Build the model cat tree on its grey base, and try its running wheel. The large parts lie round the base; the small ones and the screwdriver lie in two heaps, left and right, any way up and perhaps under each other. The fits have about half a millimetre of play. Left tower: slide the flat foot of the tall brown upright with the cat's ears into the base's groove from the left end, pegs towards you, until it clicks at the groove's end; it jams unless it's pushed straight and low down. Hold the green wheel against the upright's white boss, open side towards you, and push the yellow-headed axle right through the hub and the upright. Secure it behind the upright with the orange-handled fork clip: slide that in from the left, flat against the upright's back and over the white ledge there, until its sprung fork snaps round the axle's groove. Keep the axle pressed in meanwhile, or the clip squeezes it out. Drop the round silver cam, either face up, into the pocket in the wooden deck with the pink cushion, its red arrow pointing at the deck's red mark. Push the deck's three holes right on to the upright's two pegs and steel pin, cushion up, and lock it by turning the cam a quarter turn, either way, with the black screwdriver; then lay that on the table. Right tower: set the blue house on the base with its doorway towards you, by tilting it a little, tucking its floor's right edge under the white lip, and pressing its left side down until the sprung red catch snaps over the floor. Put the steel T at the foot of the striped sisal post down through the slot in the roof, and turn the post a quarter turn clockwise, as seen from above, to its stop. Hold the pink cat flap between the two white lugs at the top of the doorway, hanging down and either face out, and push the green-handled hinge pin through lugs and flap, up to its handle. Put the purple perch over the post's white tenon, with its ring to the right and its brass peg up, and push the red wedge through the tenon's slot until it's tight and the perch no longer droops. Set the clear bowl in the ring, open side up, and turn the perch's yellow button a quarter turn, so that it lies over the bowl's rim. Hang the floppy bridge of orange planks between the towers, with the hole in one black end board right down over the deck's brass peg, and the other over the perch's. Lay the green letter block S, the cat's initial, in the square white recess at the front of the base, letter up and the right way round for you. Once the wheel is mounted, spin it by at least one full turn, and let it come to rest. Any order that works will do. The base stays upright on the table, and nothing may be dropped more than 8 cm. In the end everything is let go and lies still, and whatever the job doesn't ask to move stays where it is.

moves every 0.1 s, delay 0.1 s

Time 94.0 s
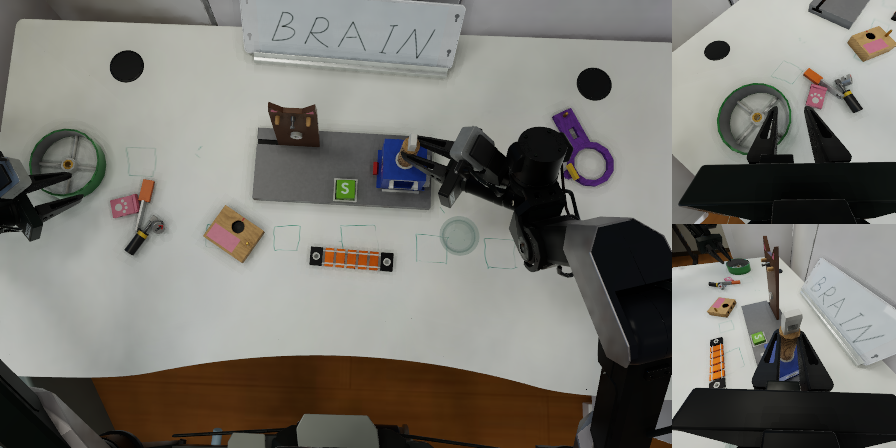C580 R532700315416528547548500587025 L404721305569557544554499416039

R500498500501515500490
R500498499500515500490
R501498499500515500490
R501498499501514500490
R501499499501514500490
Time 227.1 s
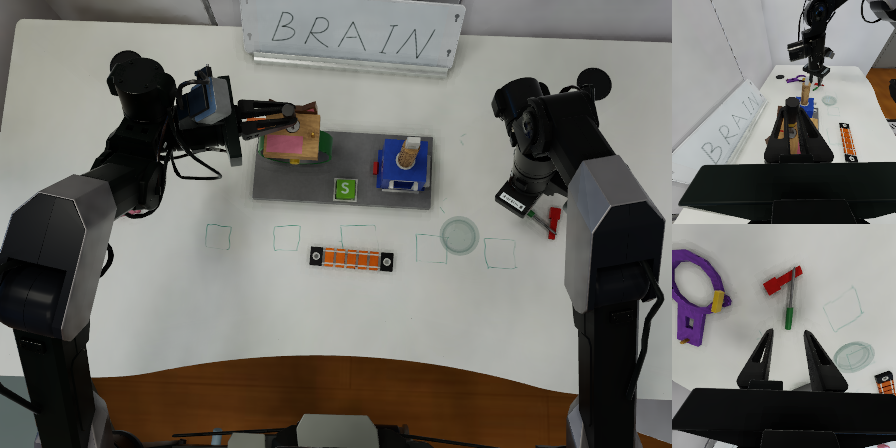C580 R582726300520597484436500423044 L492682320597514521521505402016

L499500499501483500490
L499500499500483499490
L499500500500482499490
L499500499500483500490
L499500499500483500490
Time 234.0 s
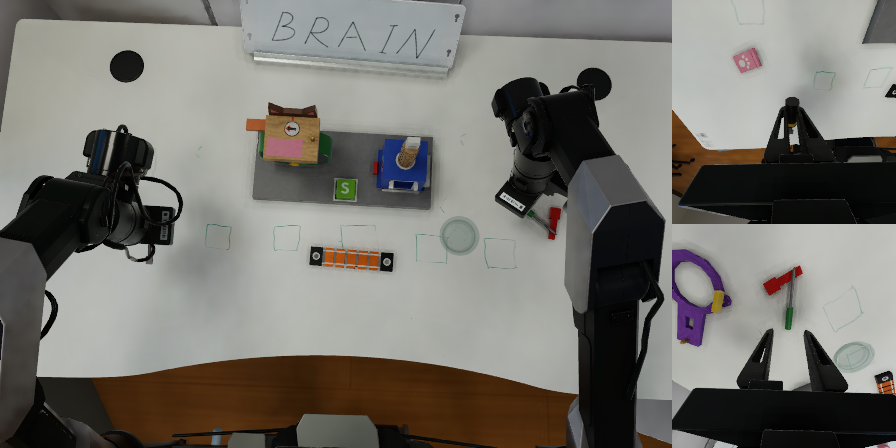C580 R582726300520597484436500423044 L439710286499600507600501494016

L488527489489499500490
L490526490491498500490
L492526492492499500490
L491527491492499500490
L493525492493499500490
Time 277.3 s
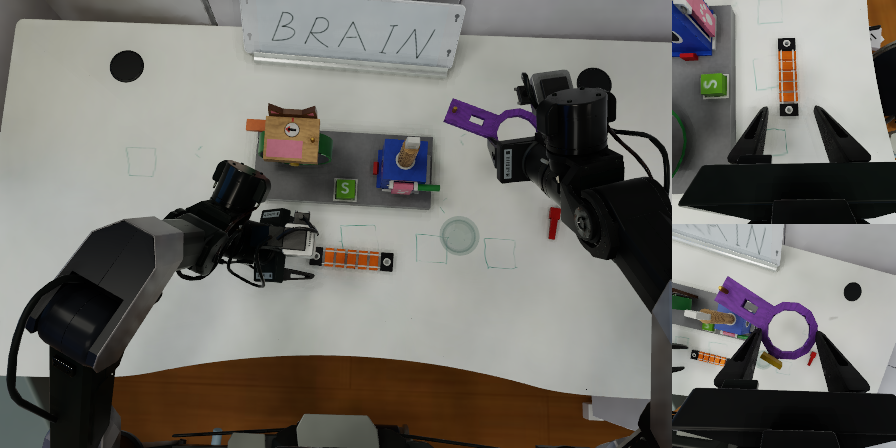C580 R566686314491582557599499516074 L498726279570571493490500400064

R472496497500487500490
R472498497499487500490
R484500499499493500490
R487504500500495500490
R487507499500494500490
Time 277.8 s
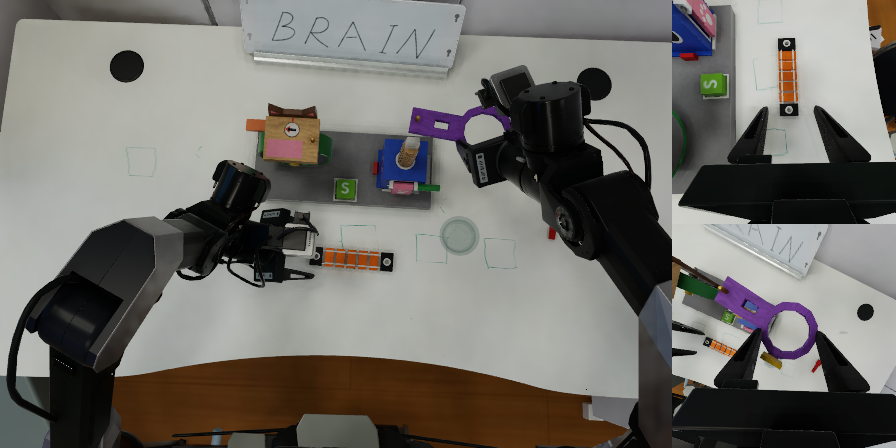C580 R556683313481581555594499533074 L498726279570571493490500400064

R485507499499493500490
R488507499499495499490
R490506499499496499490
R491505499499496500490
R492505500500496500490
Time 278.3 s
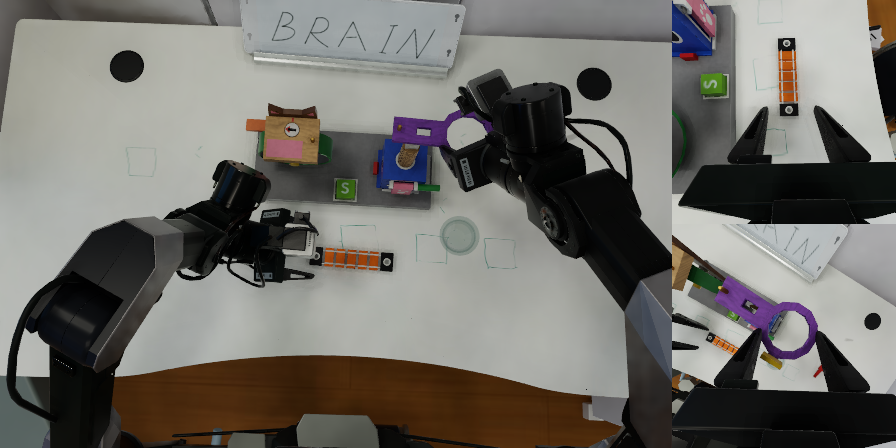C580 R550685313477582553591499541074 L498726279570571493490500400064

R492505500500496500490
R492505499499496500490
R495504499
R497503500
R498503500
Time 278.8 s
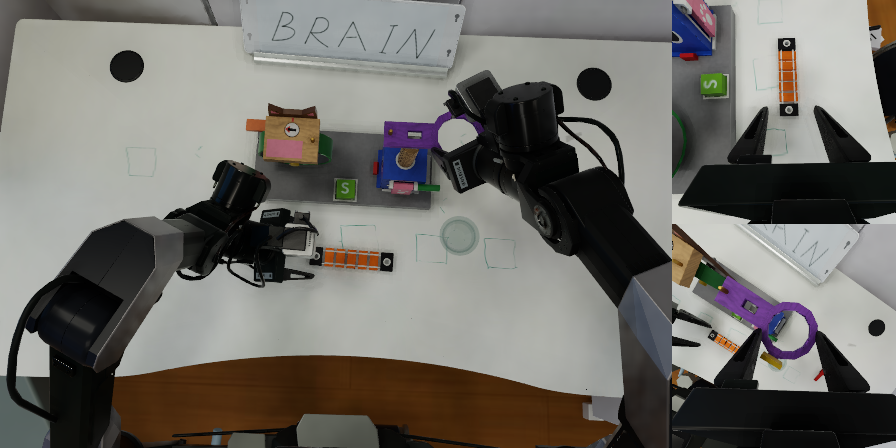C580 R548685313474582552589499546074 L498726279570571493490500400064

R498503500
R498503500
R499503500
R499502500
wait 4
R502502500501500499490
R505504499
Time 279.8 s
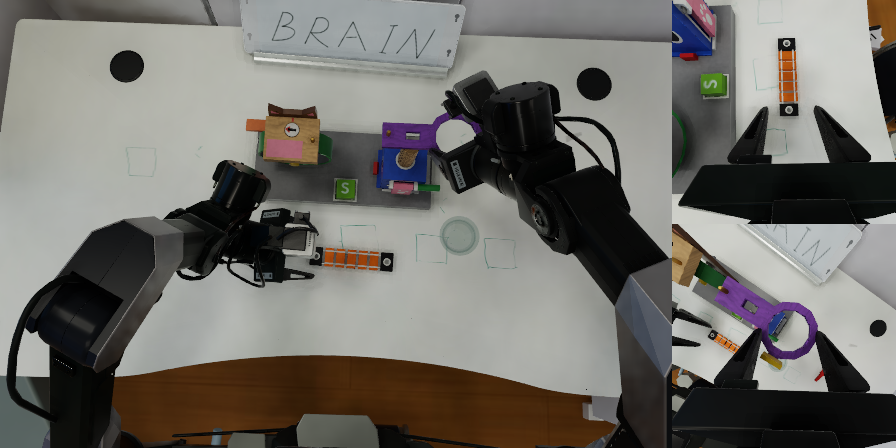C580 R547686313474582551589499546074 L498726279570571493490500400064

R505504499501500499490
R504501499
R502498500
R502497500
R502498500
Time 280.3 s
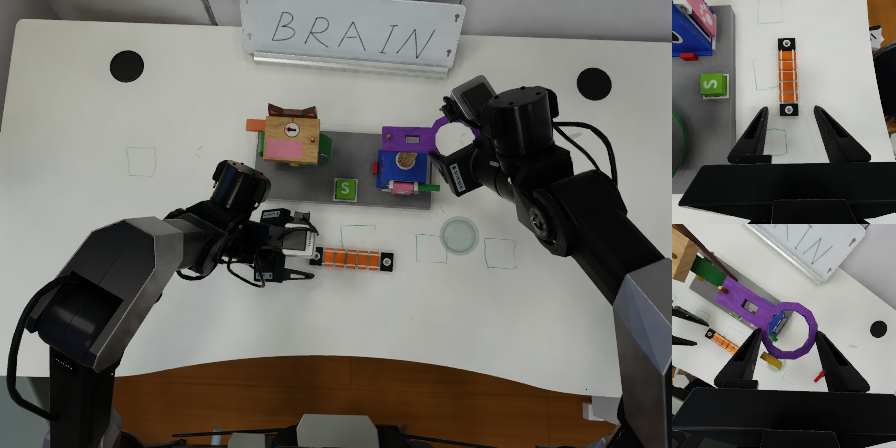C580 R547688312474582551588498547074 L498726279570571493490500400064

R502498500
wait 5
R501501501
R502503502500501500490
R502503501
R501502500
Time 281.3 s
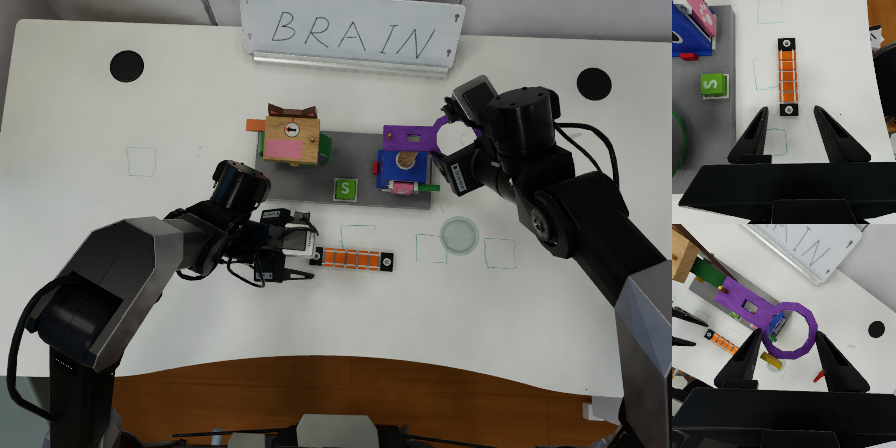C580 R548687313474581552588498547074 L498726279570571493490500400064

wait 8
R501500500
hold
R501501501
R500502500
R500503500
R500504500
R500506500
R499508500
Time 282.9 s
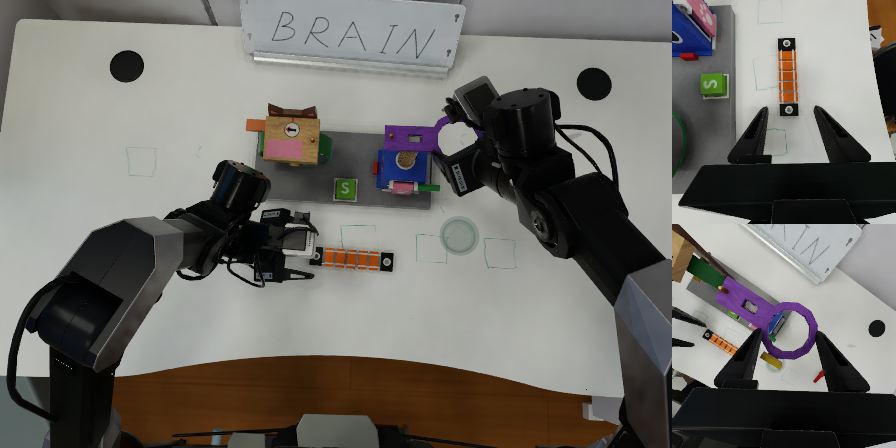C580 R548688313475581553589498546074 L498726279570571493490500400064

R500506500
R500504500
hold
hold
hold
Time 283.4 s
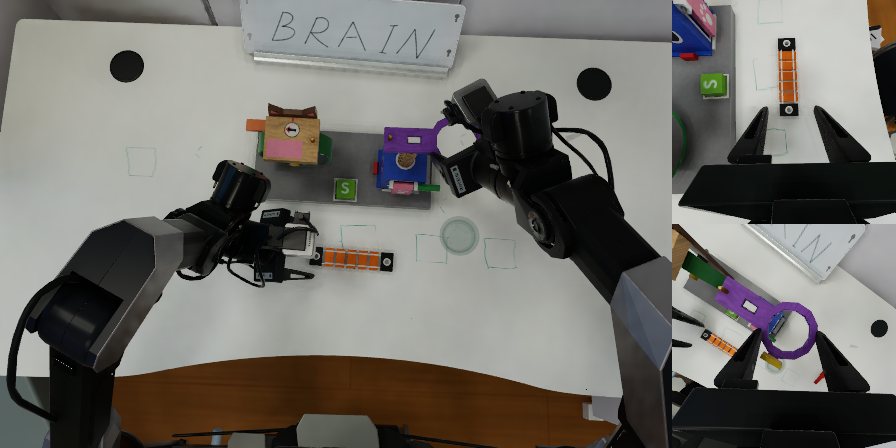C580 R548690313475581552589498546074 L498726279570571493490500400064

hold
R499504500
R499507500
R499509500
R499508499
R499508499
R498508499
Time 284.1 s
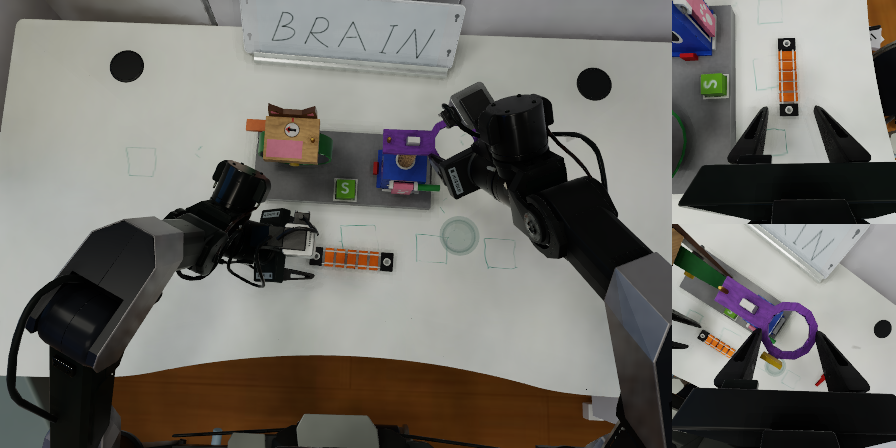C580 R548693313475581553589498546074 L498726279570571493490500400064

R498506500
R499503500
hold
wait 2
R499500498500502500490
R500499497500505502490
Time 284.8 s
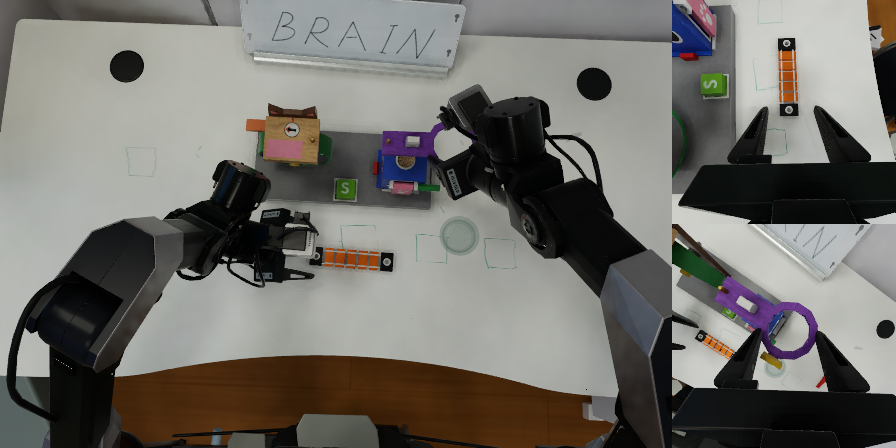C580 R548695313475581553589498546074 L498726279570571493490500400064

R501499497500504501490
R501499498
hold
hold
R501500499500500500516
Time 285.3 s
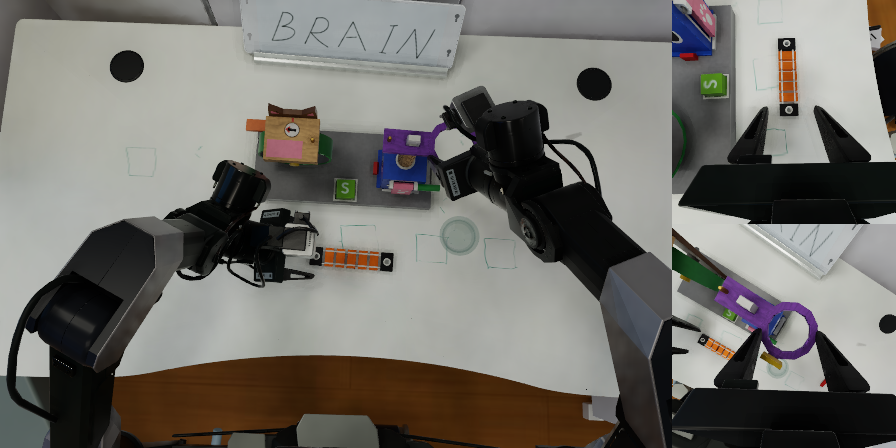C580 R548695313476581554591499542074 L498726279570571493490500400064

R501500500500500500516
R500500500500500500514
hold
hold
hold
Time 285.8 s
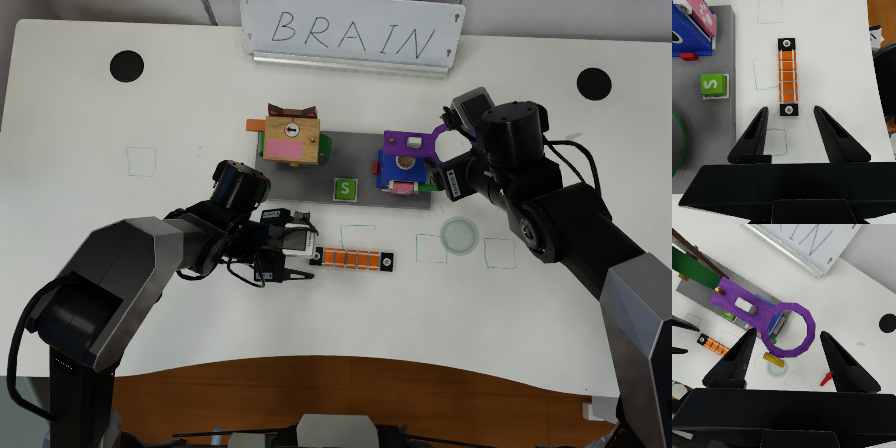C580 R548695312476581554591499542089 L498726279570571493490500400064

hold
R501491498
R502483495
R503476495
R503473495
R507473496502492498500
R511472497502485496500
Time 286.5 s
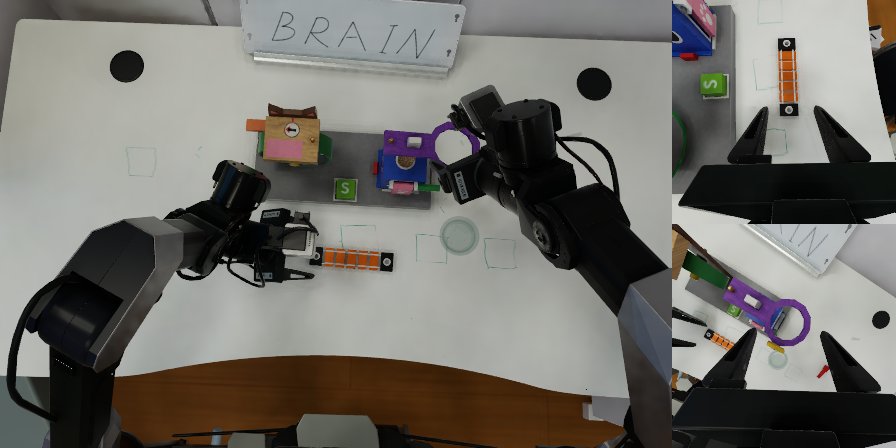C580 R549688310476582552590498545089 L498726279570571493490500400064

R514477498501483496500
R515482499501483495500
R514489498501483495500
R514492498500483495500
R515496498500483495460
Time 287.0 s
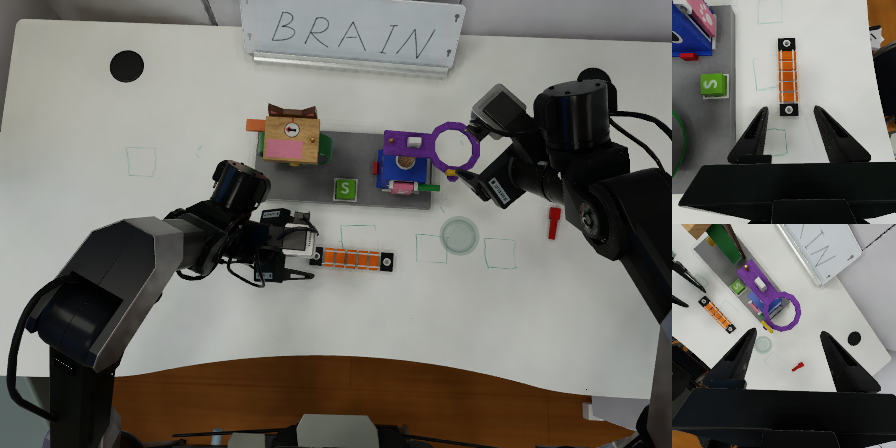C580 R555679307468584544570490571089 L498726279570571493490500400064

R514499499500483495460
R514503498499483495465
R514503498499483495484
R514505499499483494494
R514506499500483494500
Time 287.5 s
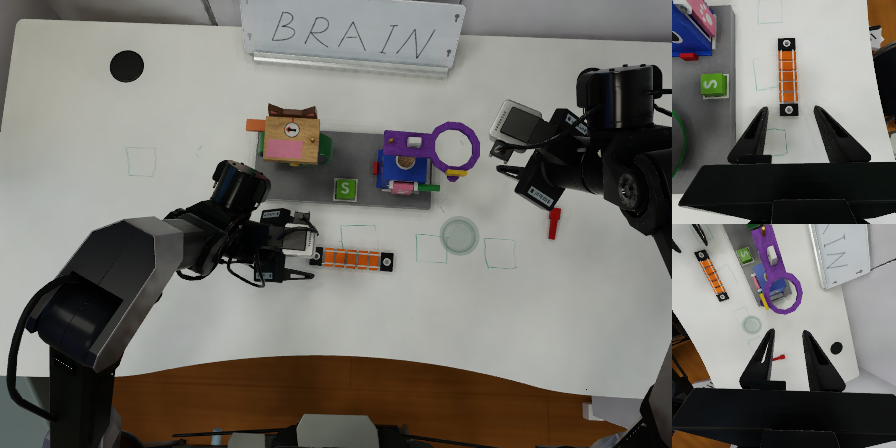C580 R562678305464587533542484589041 L498726279570571493490500400064

R513509499499482495500
R514510498499483495500
R514512499499483495500
R514512498499483495500
R514513498499483495500
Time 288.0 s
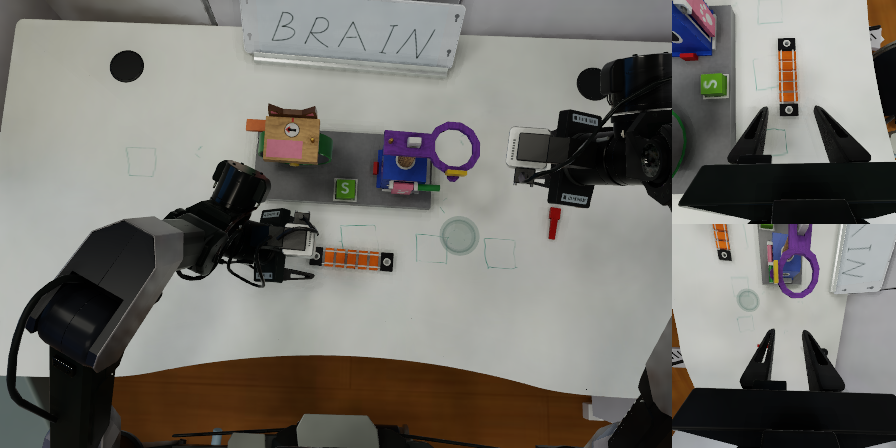C580 R569681303464591522509480598040 L498726279570571493490500400064

R514515498498483495500
R514516498498483495500
R514518498499483494500
R515520498499482494500
R515519497499482494500
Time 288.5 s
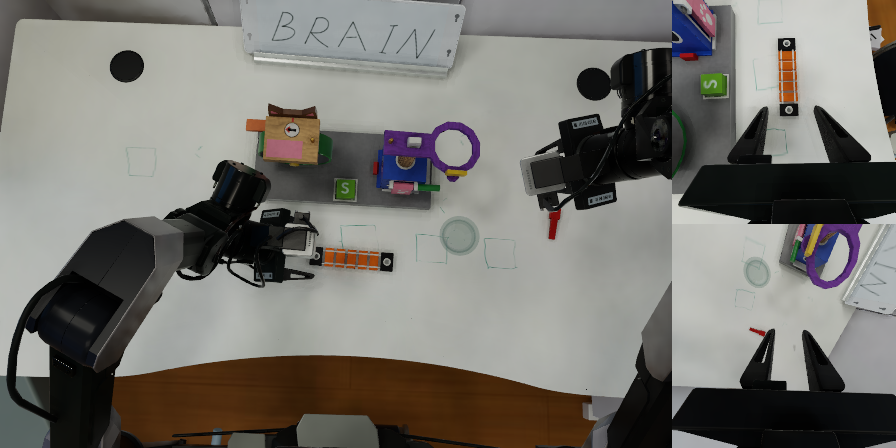C580 R576687302468594510475481595040 L498726279570571493490500400064

R515521498499483494500
R514522497499483495500
R515524496498483495500
R515525496498483494500
R515527497499483494500
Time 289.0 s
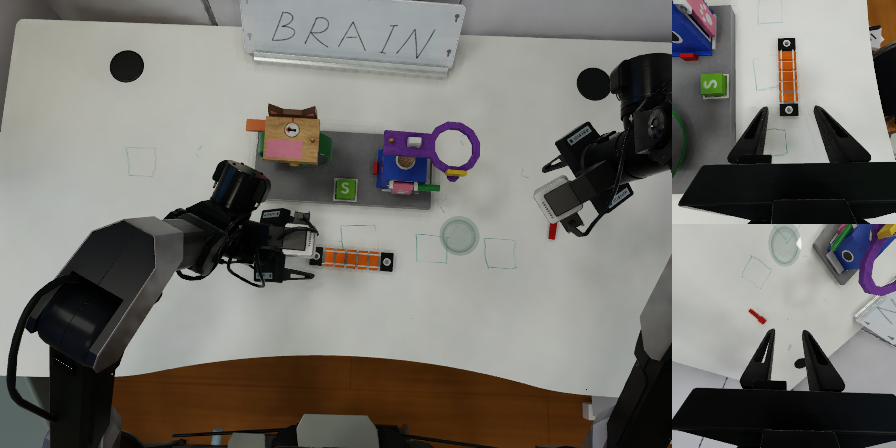C580 R583696300476597501443485581040 L498726279570571493490500400064

R514528496499483494500
R515530495499483494500
R515531495499482495500
R514533495498483495500
R513532496498486495500
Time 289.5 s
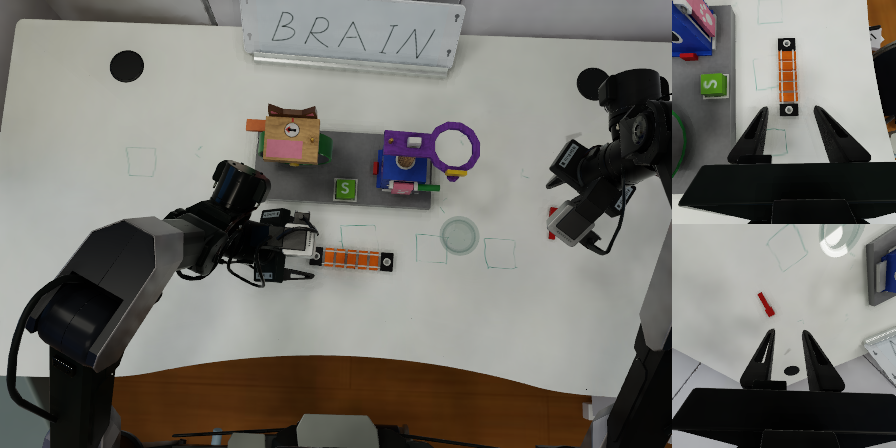C580 R590709299487599496419492558040 L498726279570571493490500400064

R509525496498490496500
R507521497499493497500
R506518498500494498500
R505517497499494499500
R504514497499495499500
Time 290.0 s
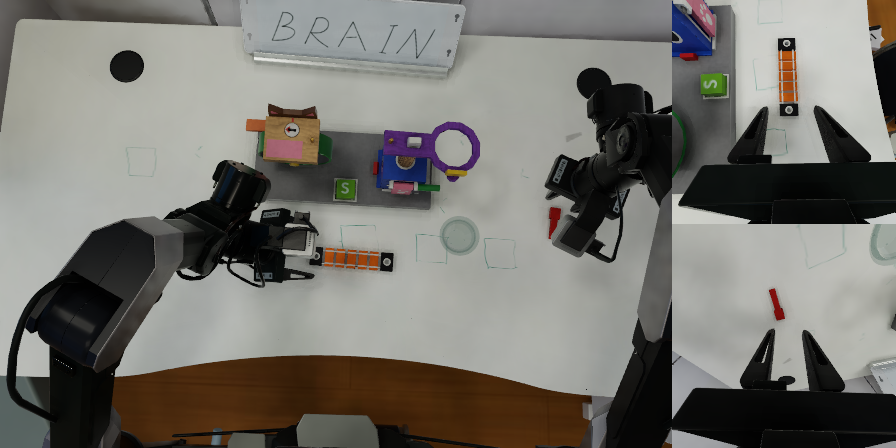C580 R593719298493600493410497544040 L498726279570571493490500400064

R504512498499497499500
R503510498499497499500
R503510499499497499500
R503510499499497499500
R503510499500497499500
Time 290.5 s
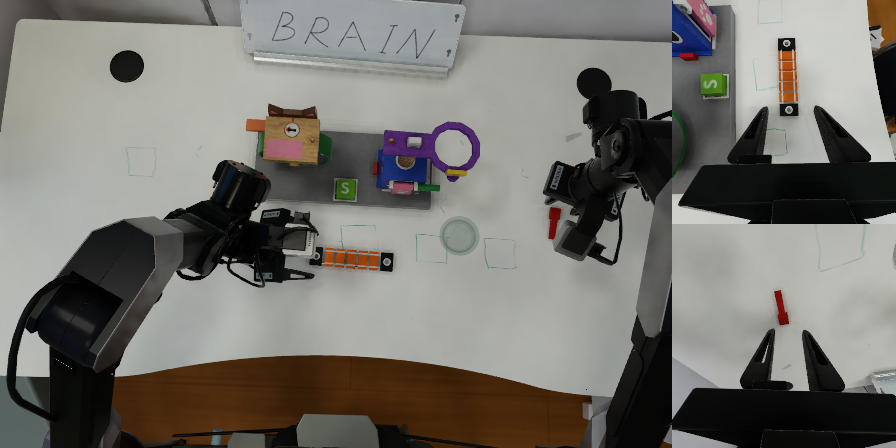C580 R595724297495600493408499538040 L498726279570571493490500400064

R503508498
R502504498
R501502499
hold
hold
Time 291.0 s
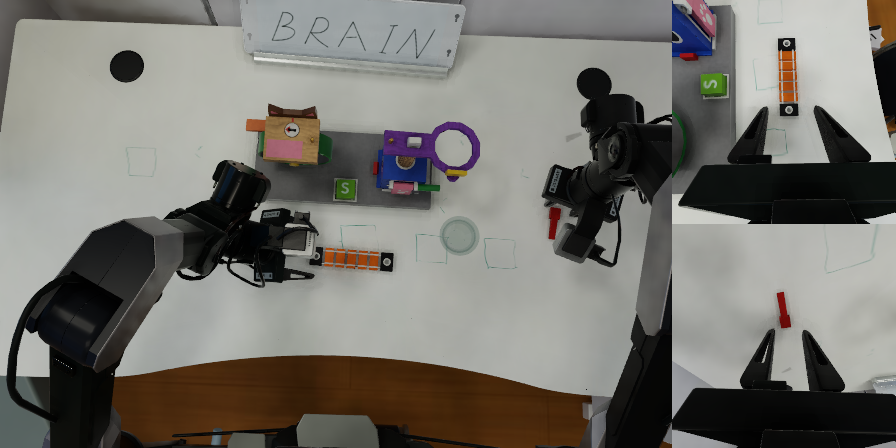C580 R595726297496600493407499537040 L498726279570571493490500400064

R503511499499500499494
R504521498499500499494
R503524497
R501520496
R500511498
R500505499
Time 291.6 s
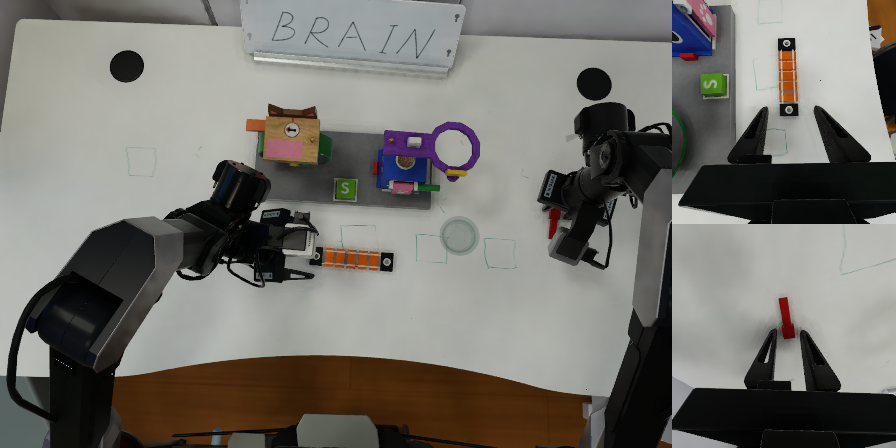C580 R596733297497600492407500537035 L498726279570571493490500400064

hold
hold
R500501500500500500465
R500500500500500500465
R500500500500500500480
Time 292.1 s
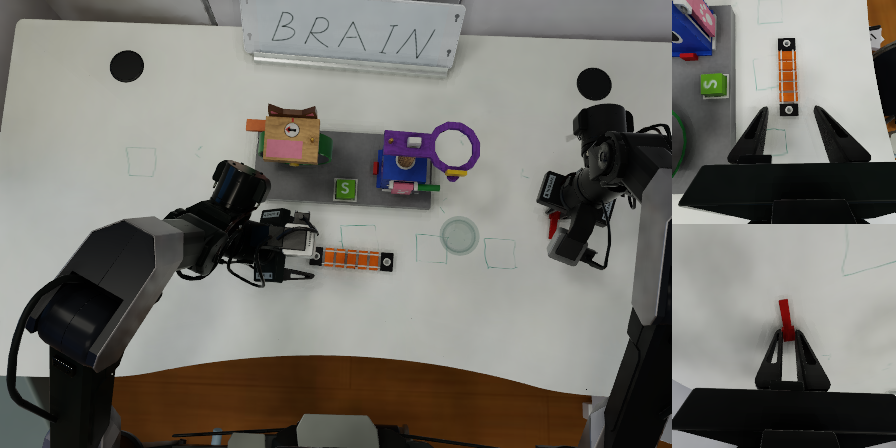C580 R596734296497600492407500537018 L498726279570571493490500400064

R500500500500500500485
R500500500500500500485
R500500500500500500485
R500499500500507500490
R500497500500515501490
R500497500500518501490
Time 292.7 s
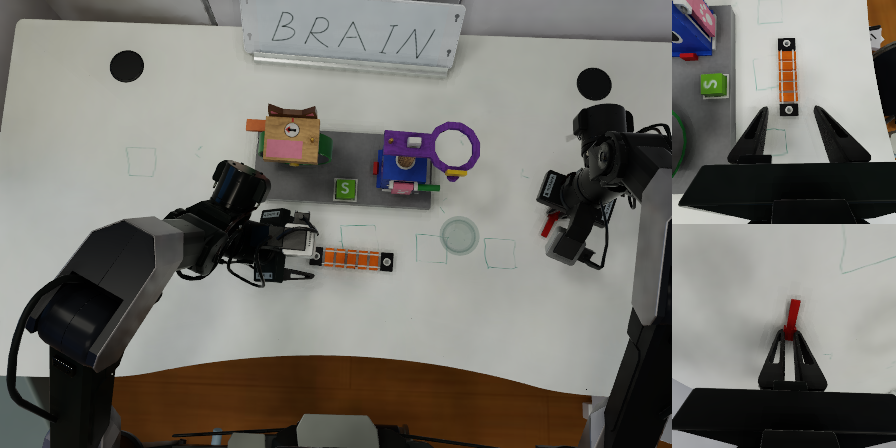C580 R596734296497600492410500543016 L498726279570571493490500400064

R500497500500518500490
R499497500501518500490
R499497501501518501490
R500496501501517501490
R501496501501517500490
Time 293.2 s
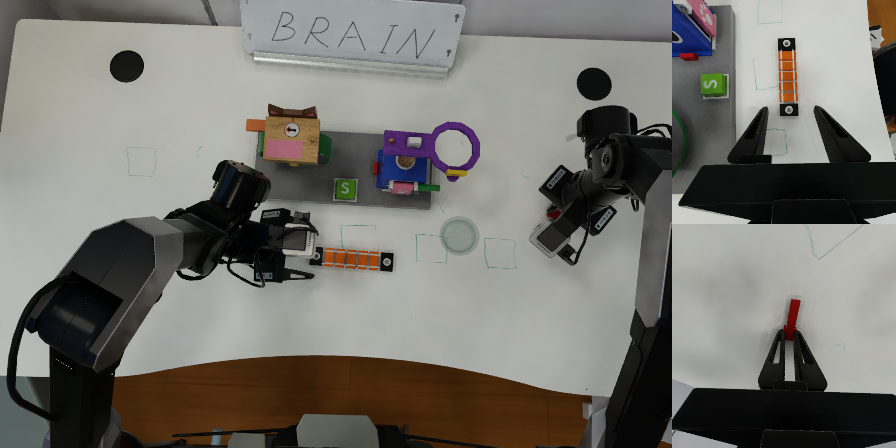C580 R596734296494600493428501570016 L498726279570571493490500400064

R500496501501518500490
R499497501501518501490
R500498501501518501490
R500498501501518501490
R500498501501518500490
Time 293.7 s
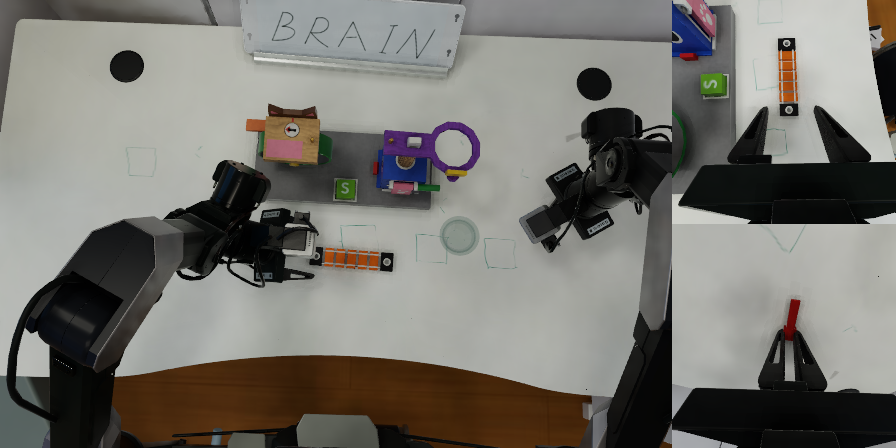C580 R596734296492600495455501589016 L498726279570571493490500400064

R500498501501518500490
R500498501501517500490
R500498500501517501490
R500498500501518501490
R500498500500518501490
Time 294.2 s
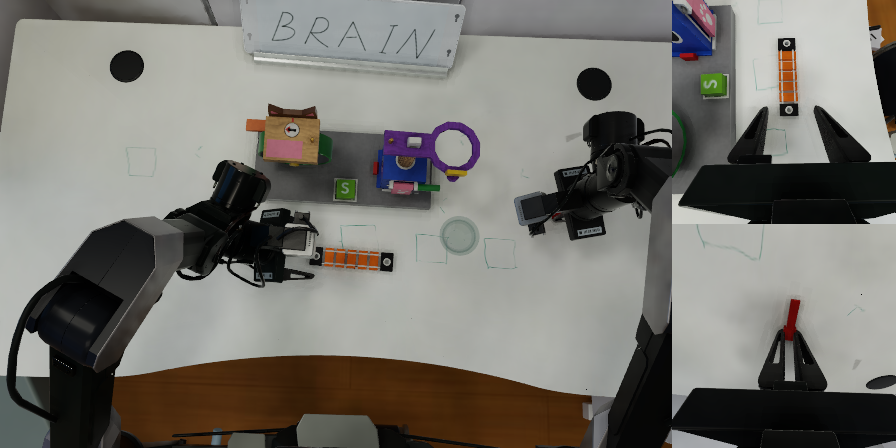C580 R596734296492600499486500599016 L498726279570571493490500400064

R499499501500518500490
R499500501501518500490
R499500500501510500490
hold
hold
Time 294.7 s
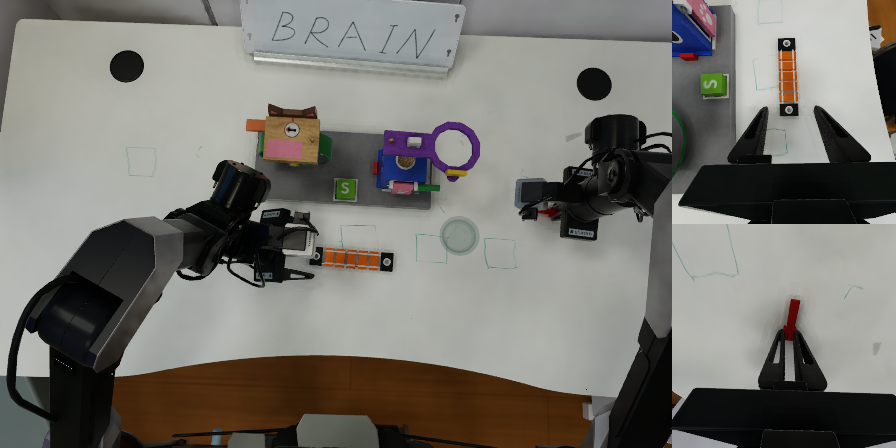C580 R596734297492600501511500599016 L498726279570571493490500400064

hold
R500499500500500501521
R500499500500500501521
R500500500500500500516
hold
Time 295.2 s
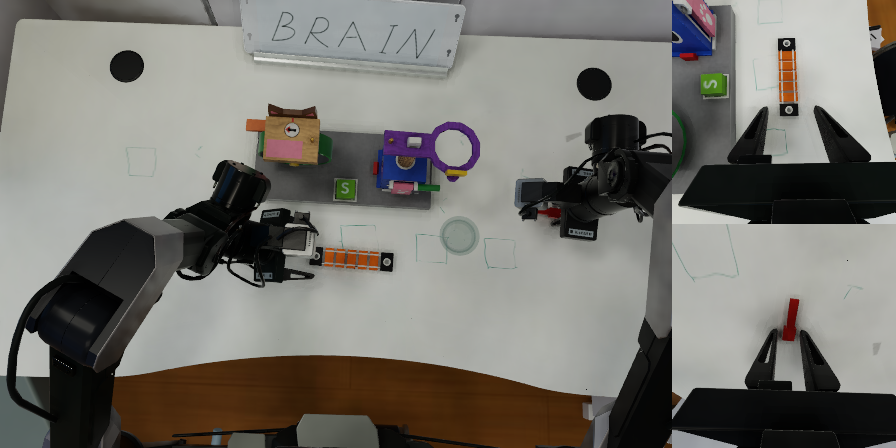C580 R596734297491600501512500599034 L498726279570571493490500400064

hold
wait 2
R500494501500500503500
R499489501500499506500
R501489501501500511500
R502491502503500514500
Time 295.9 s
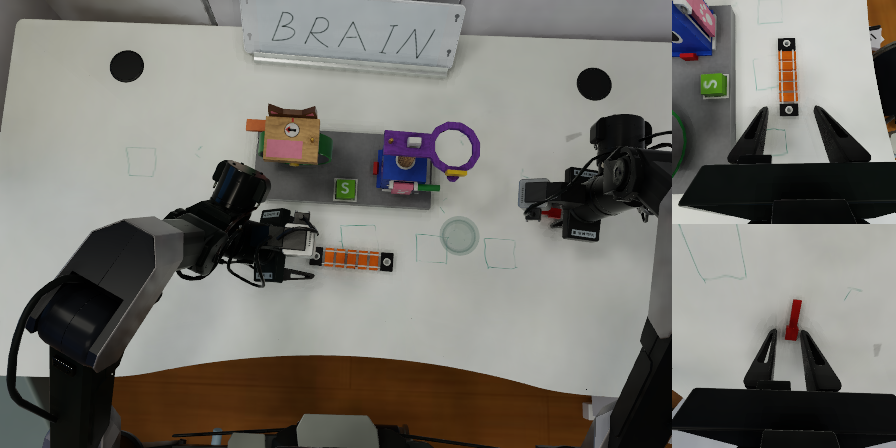C580 R595732296484599500511501599035 L498726279570571493490500400064

R504494501502501515500
R503495500501501516500
R503495501501500516500
R503498500501501516500
R503498500501501516500
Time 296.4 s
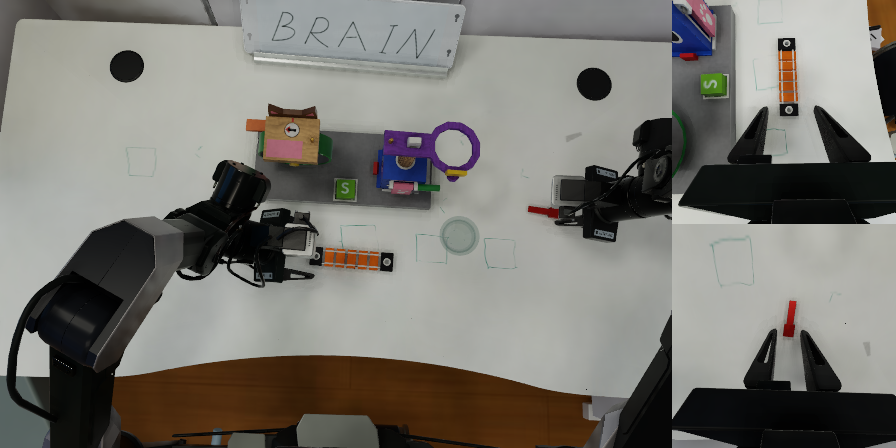C580 R596728296457590505511499599035 L498726279570571493490500400064

R503498499500500516500
R503500500500501509500
R502503500
hold
hold
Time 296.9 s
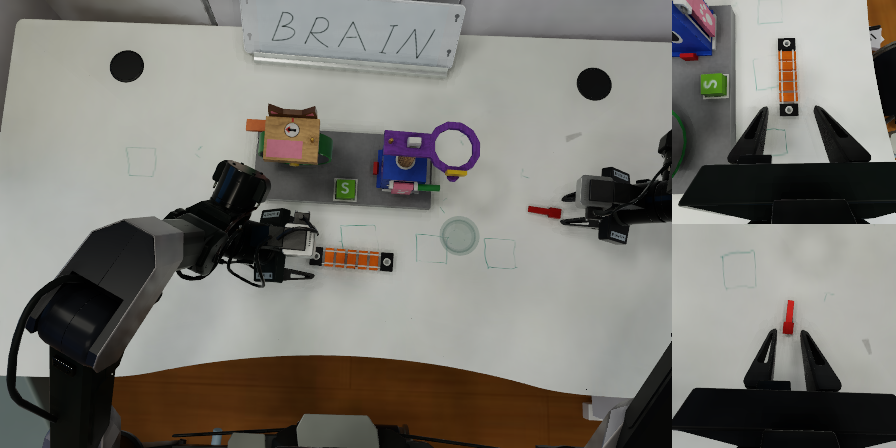C580 R597727296443582507512500599035 L498726279570571493490500400064

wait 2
R495507501500503500500
R491515501500507500500
R492516499500504501500
R495513498
R499507500
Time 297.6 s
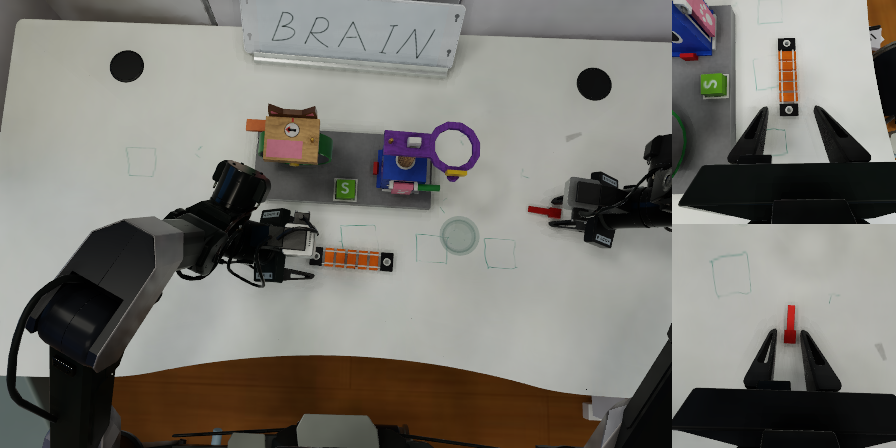C580 R595732297443582511518500598035 L498726279570571493490500400064

R500504499
R500502499
hold
R500501500499501500464
R500501500499501500464
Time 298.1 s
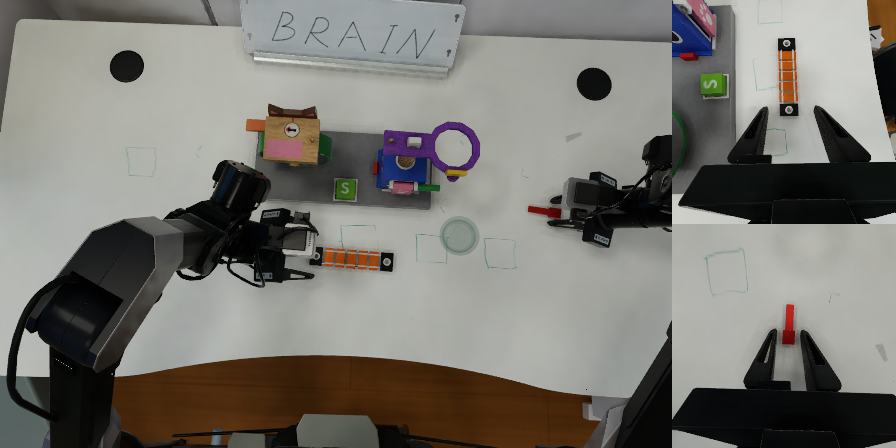C580 R595733297443582511518499598028 L498726279570571493490500400064

R500501500500500500479
R500501500500500500486
R500501500500500500486
R500501500500500500485
R500493500
R500485499
R500479500
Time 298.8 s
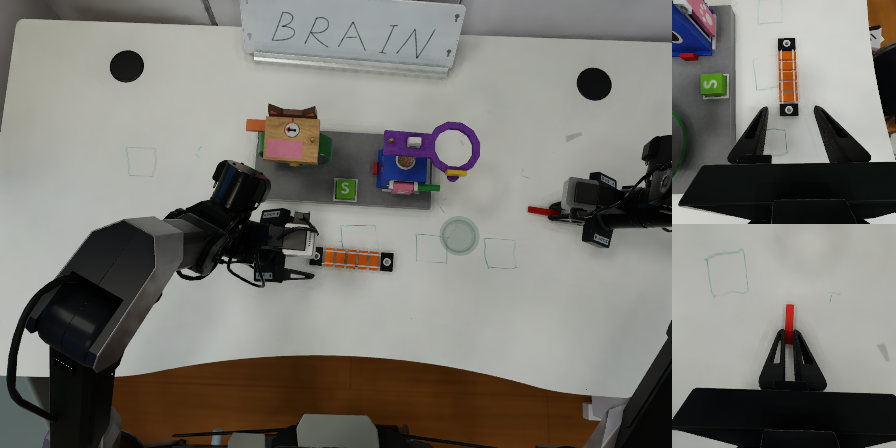C580 R594733296443582510518501598015 L498726279570571493490500400064

R501476503
R502483503
R501491502
R501496501
R501497501
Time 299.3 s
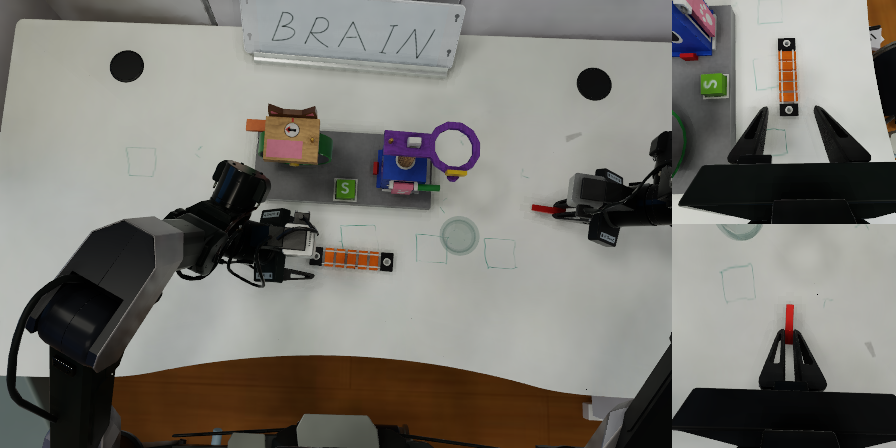C580 R594727296443582510518501598015 L498726279570571493490500400064

R501497501
R500496501
R500497501
R501498501
hold
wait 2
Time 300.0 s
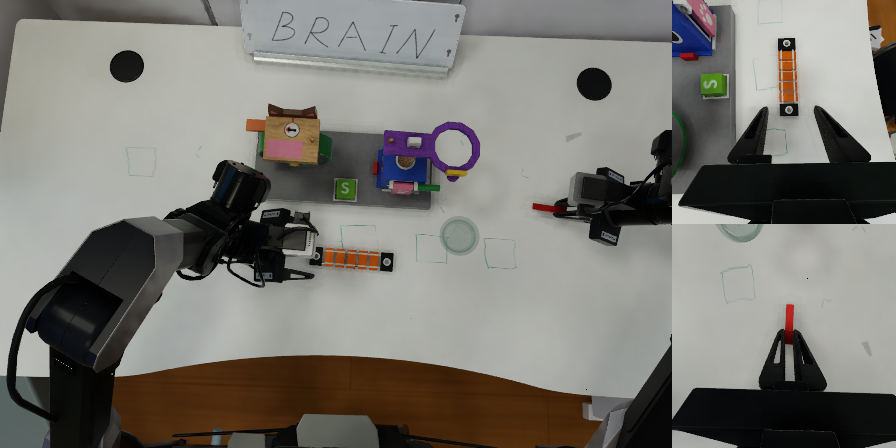C580 R594726297443582510518500598015 L498726279570571493490500400064

R492480491500505500490
R484461483500510500490
R476447481502514500490
R471444485504516500490
R470448486504517499490
R470452488504517499490
